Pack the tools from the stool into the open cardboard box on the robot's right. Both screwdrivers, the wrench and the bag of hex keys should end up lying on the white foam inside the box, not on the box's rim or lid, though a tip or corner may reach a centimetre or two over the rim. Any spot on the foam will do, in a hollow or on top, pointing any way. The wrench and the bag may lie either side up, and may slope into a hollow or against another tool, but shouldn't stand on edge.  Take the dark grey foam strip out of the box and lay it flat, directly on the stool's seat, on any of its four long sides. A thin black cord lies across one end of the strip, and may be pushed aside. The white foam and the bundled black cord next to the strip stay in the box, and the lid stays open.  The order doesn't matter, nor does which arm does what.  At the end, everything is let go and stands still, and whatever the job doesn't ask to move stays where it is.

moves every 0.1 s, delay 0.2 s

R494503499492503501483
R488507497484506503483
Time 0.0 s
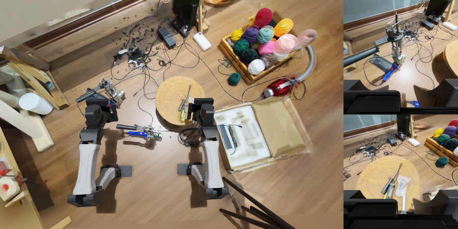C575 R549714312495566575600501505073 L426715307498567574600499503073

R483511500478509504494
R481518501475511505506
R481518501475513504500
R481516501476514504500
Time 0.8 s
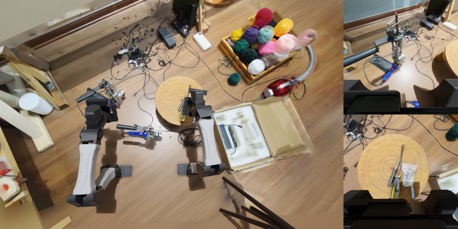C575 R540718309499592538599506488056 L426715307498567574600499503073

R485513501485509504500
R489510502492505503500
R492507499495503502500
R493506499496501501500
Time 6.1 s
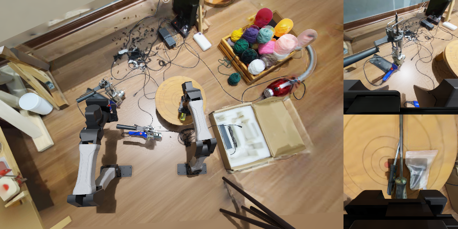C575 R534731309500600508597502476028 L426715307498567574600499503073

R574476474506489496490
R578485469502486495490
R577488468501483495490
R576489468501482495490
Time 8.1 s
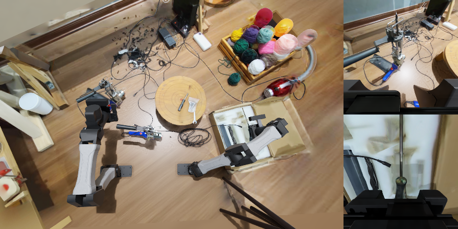C575 R649742271502600503598498519028 L426715307498567574600499503073

R507504501501496501490
R506499501502498499490
R506498500502498499490
R506498500501498499529
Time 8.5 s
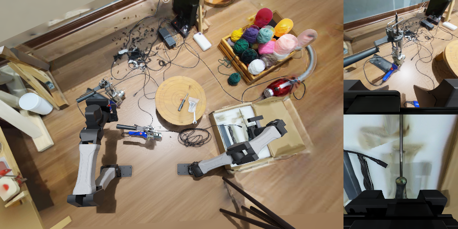C575 R651749271497600501597503524028 L426715307498567574600499503073

R506497499501498499529
R506497499501498499527
R508498500502499498506
R508498501502499497500
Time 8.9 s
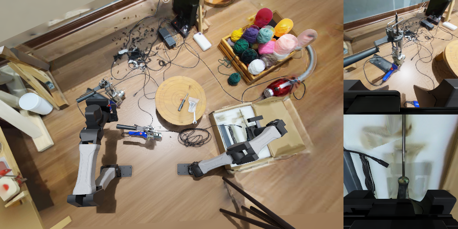C575 R650749270495600501597504524053 L426715307498567574600499503073

R508497501502499497500
R507497500
R505497500
R503498500
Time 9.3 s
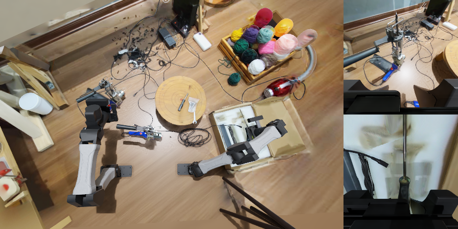C575 R651749270496600501597503525055 L426715307498567574600499503073

hold
R499498500
R499498500
hold
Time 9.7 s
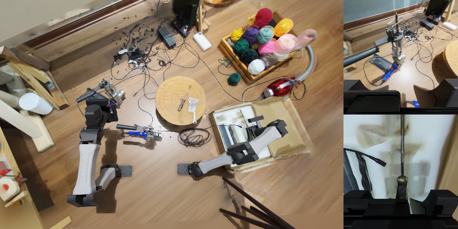C575 R652749270498600502597502526055 L426715307498567574600499503073

R499498500
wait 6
R500488500501500498500
R501477500503501495500
R500462502505501491500
R496448503506502489500
R483443509507504489500
R472445515508506490500
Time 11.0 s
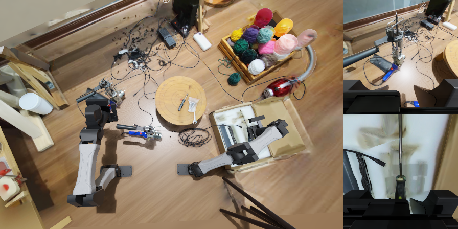C575 R653747271499600503597500525055 L426715307498567574600499503073

R451458522507509495500
R433473528505511502500
R424482531505513505500
R422484531505515506500
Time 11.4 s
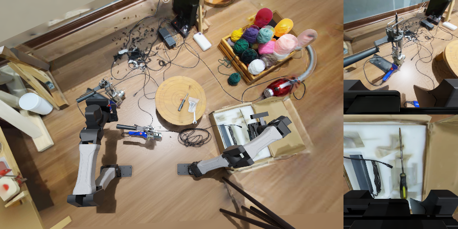C575 R647731274510599510597488519055 L426715307498567574600499503073

R421483528506517506500
R421482527506518505500
R421483526506518505500
R421485526505518505500
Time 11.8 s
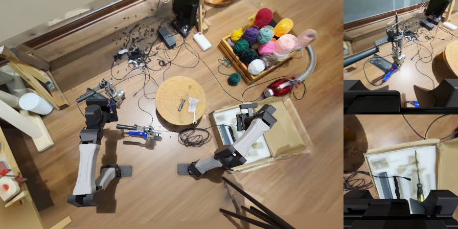C575 R625727286506599514599492509055 L426715307498567574600499503073

R421488525505518505488
R421491524504518505488
R423492524504519505500
R425493524504519504500
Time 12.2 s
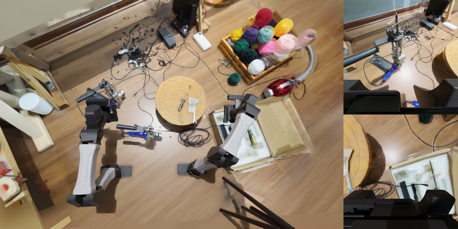C575 R597722298504598519600497495043 L426715307498567574600499503073

R426495524505519503500
R428495525505519502500
R429495525505519501500
R431496527505519501500
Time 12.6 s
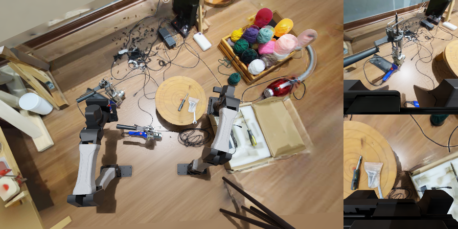C575 R572721308501598522598503482043 L426715307498567574600499503073

R434499531504519500500
R436504532503518501500
R445506527502517500500
R453506521501515500500
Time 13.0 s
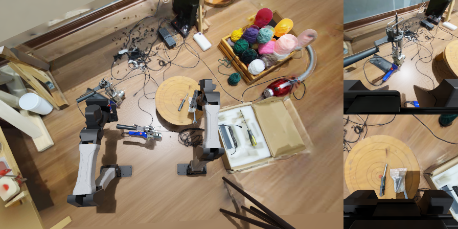C575 R550719316501596527596507472043 L426715307498567574600499503073

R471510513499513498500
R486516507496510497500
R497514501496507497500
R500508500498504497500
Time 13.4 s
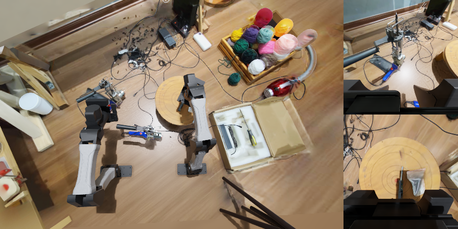C575 R532721324503596527591509459043 L426715307498567574600499503073

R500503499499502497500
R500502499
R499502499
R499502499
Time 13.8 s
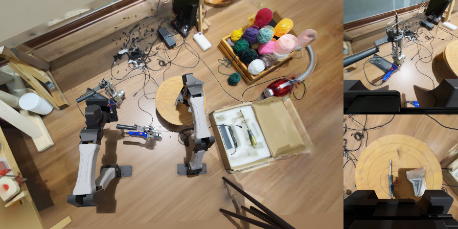C575 R532724325505597524589507454043 L426715307498567574600499503073

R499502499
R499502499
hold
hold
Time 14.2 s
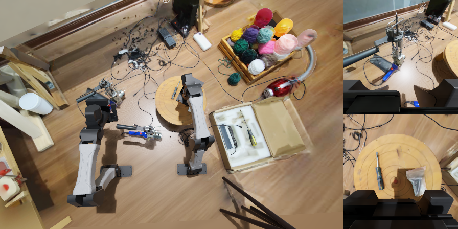C575 R532724325507597524589505454043 L426715307498567574600499503073

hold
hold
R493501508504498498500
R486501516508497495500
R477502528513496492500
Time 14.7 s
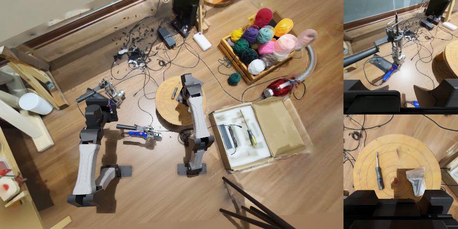C575 R532724325507597524589505454043 L426715307498567574600499503073

R473503535516496489500
R477503536517497489500
R482503533515498489500
R494508527510500491500
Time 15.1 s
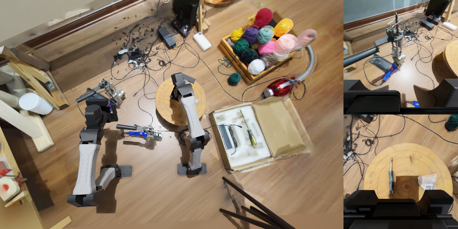C575 R523725334512591538592504461043 L426715307498567574600499503073

R502514524507501493500
R508519520504501495500
R510523515500500496500
R511524508497500497500
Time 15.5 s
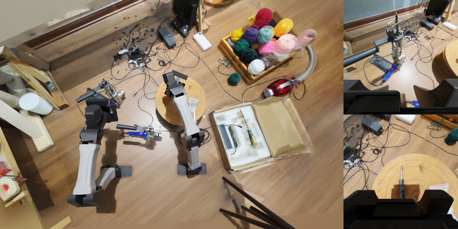C575 R518728343518585550593503462043 L426715307498567574600499503073

R509523505496499497500
R510516503497500498500
R510512502
R509510501
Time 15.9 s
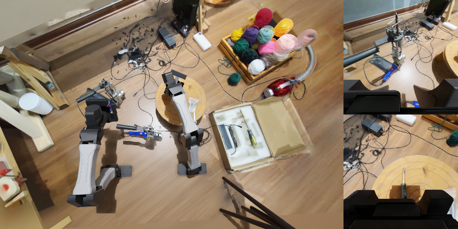C575 R518732346519584551593501463043 L426715307498567574600499503073

R509509500498500498500
R508509499
R508509499
R508505499
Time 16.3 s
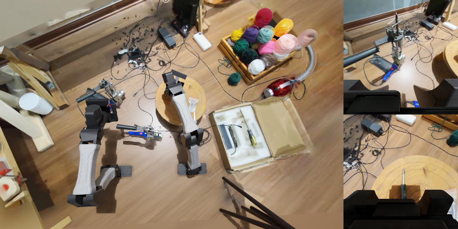C575 R518733347519584551593501463043 L426715307498567574600499503073

R505501500
R505501500499500500460
R505501500499500500460
R505501499499500499472
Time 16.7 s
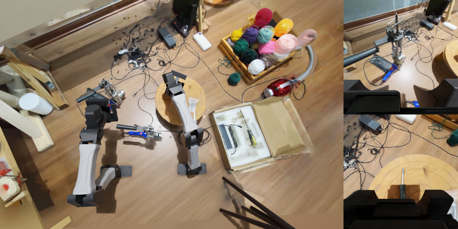C575 R519734346520584550593500463036 L426715307498567574600499503073

R501500498499500499486
R500500498499500499486
R501500499499500499486
R500488499502500500490
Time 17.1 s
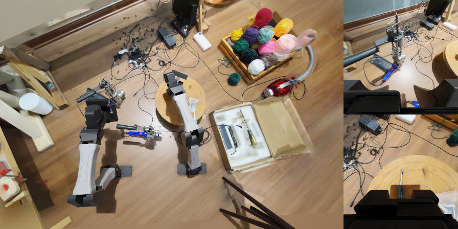C575 R520735347520584550593500463015 L426715307498567574600499503073

R500477500505501501490
R502459500510502503490
R503441500515503504490
R516437490515505504490
R527439480513508504490
R544454466509511503490
R554472460505514503490
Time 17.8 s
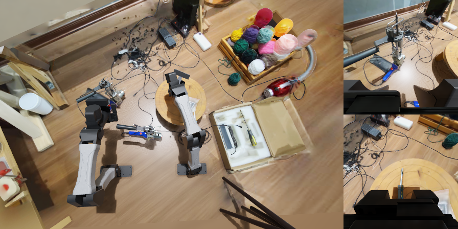C575 R523727345521582554592502461015 L426715307498567574600499503073

R559483454501515502490
R559485454501516502490
R558485453502515502490
R558484453502515502490
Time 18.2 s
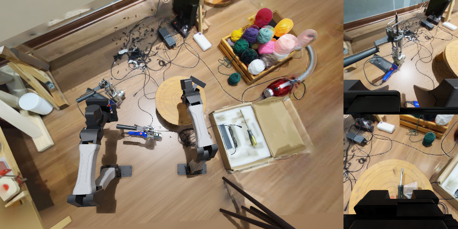C575 R543723331529582549585502447015 L426715307498567574600499503073

R558486453502514502490
R556489454502513502490
R554493453501511502490
R553495454501510502490
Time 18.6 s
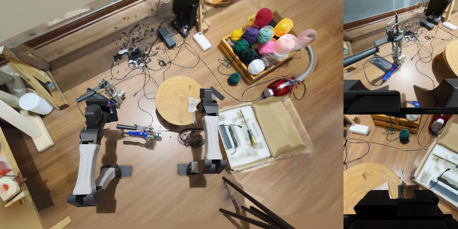C575 R566722315539583540572499431015 L426715307498567574600499503073

R553496456502508502490
R553498456503507501490
R552500457503506501490
R552502457503506501490
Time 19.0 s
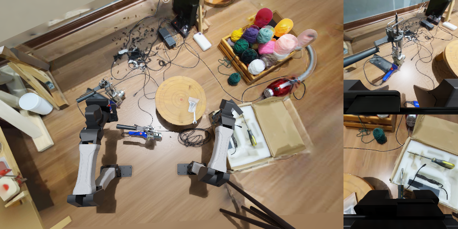C575 R586724300544585530560497420015 L426715307498567574600499503073

R552504459503505501490
R551505459503504500490
R551505461503503500490
R551507462503503500490
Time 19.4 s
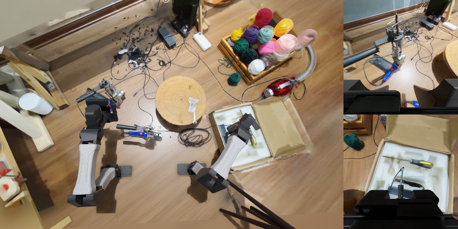C575 R611728281548585521544497410015 L426715307498567574600499503073

R554510463503503500490
R554516464502504502490
R548517470502503502490
R545514477503502500490
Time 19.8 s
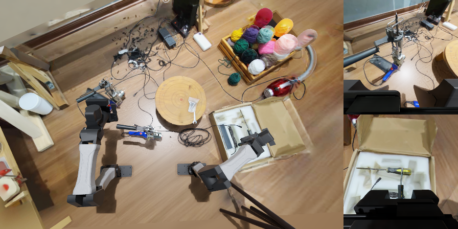C575 R629731266551584516534498406015 L426715307498567574600499503073

R536513489504500497490
R530515496504500496490
R517517503504499497490
R505524504503498500490
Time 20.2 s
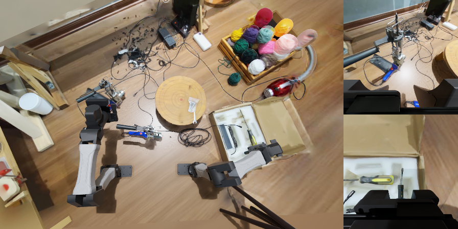C575 R645742253550586511525498403015 L426715307498567574600499503073

R498523505502498502490
R498518507502498501490
R500511507
R497511507
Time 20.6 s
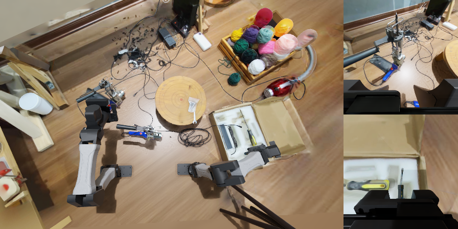C575 R648749252552585511524498403015 L426715307498567574600499503073

R496509506502499503516
R496507506502499503516
R496506506502499503515
R496503506502499502500
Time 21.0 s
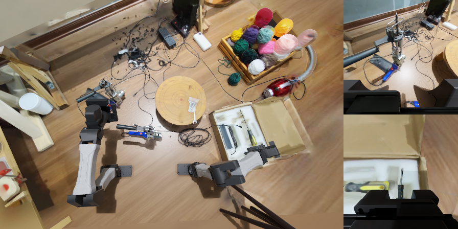C575 R649751252553584512524498403024 L426715307498567574600499503073

R498500507
R498500507
R498500506
R499500505
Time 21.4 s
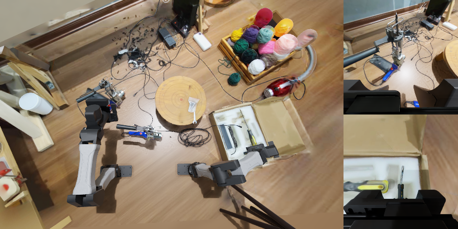C575 R648752252552584512524498403030 L426715307498567574600499503073

R499500504
R499500502
hold
R501488501500499500500
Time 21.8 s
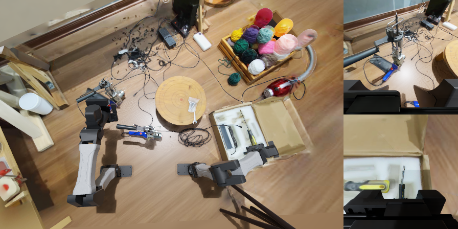C575 R648752253552585513525500403030 L426715307498567574600499503073

R501477501
R502460506498490499500
R505447511497483496500
R497455517495471496500
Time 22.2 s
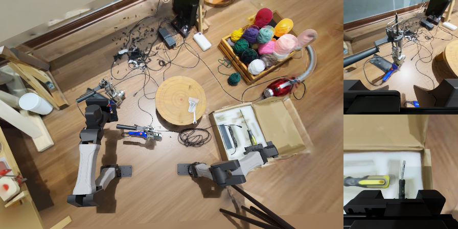C575 R644753252547588512525500403030 L426715307498567574600499503073

R488468520494463497500
R481478521492457499500
R480479521493455498500
R482478522493454497500
